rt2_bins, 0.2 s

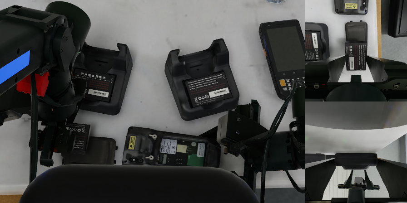R 375 -67 16, 12 89 -45, -99 13 -1, 68. L 391 145 59, -1 -1 -100, -99 10 1, 45. Camera -9 4 849, 50 1 -87, 2 -100 0

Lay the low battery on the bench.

0 128 128 128 128 128 128 172 129 150 125 128 128 128 255
